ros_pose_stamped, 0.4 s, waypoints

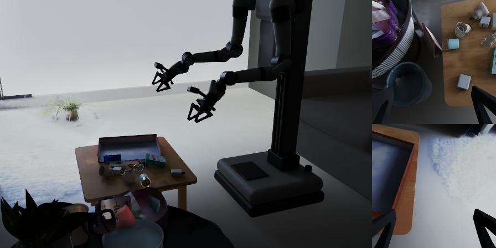R 600 -281 300, 76 -14 -64, 0 -98 22, 89. L 596 288 290, 75 14 -65, -1 -98 -22, 89. Base. Camera 1154 1695 820, -33 -88 -34, -94 35 0
right_pose: {position: {x: 0.6003, y: -0.2808, z: 0.2999}, orientation: {x: 0.903, y: 0.045, z: 0.415, w: 0.098}}
right_gripper: {position: 0.0891}
left_pose: {position: {x: 0.5957, y: 0.2876, z: 0.2904}, orientation: {x: -0.907, y: 0.051, z: -0.406, w: 0.098}}
left_gripper: {position: 0.0892}
base: {forward: 0.0000, left: 0.0000, turn_left: 0.000}

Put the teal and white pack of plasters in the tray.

right_gripper: {position: 0.0890}
left_pose: {position: {x: 0.5955, y: 0.2876, z: 0.2901}, orientation: {x: -0.907, y: 0.051, z: -0.406, w: 0.098}}
base: {forward: 0.0179, left: -0.0085, turn_left: -0.006}
